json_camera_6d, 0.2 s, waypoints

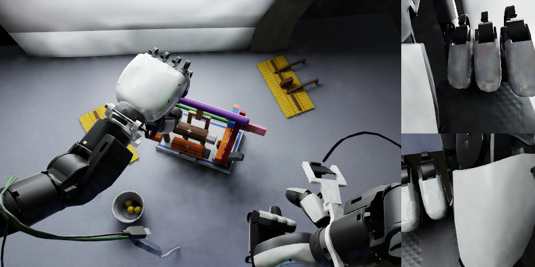R 138 117 558, 13 -27 96, 65 -71 -28, 20, tips 22 97 80, 27 54 85, 23 74 8, 40 72 -2, 58 70 -13. L -37 -58 617, 68 13 72, 29 -95 -10, 20, tips 34 -95 69, 36 -54 75, 15 -76 6, 30 -74 -6, 46 -72 -18. Camera 744, 0 -40 -92
{"right": {"position": [0.138, 0.117, 0.558], "rotation": [-0.750, -0.656, -0.084, 0.649, -0.706, -0.284], "gripper": 0.020, "thumb": [0.022, 0.097, 0.080], "index": [0.027, 0.054, 0.085], "middle": [0.023, 0.074, 0.008], "ring": [0.040, 0.072, -0.002], "little": [0.058, 0.070, -0.013]}, "left": {"position": [-0.037, -0.058, 0.617], "rotation": [-0.672, -0.278, 0.687, 0.292, -0.951, -0.099], "gripper": 0.020, "thumb": [0.034, -0.095, 0.069], "index": [0.036, -0.054, 0.075], "middle": [0.015, -0.076, 0.006], "ring": [0.030, -0.074, -0.006], "little": [0.046, -0.072, -0.018]}}

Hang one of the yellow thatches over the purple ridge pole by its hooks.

{"right": {"position": [0.137, 0.117, 0.558], "rotation": [-0.750, -0.656, -0.084, 0.649, -0.706, -0.284], "gripper": 0.026, "thumb": [0.022, 0.096, 0.080], "index": [0.027, 0.054, 0.085], "middle": [0.023, 0.074, 0.008], "ring": [0.040, 0.072, -0.002], "little": [0.058, 0.070, -0.013]}, "left": {"position": [-0.059, -0.049, 0.604], "rotation": [-0.745, -0.182, 0.642, 0.216, -0.976, -0.027], "gripper": 0.028, "thumb": [0.034, -0.095, 0.069], "index": [0.036, -0.055, 0.075], "middle": [0.015, -0.076, 0.006], "ring": [0.030, -0.074, -0.006], "little": [0.046, -0.072, -0.018]}}
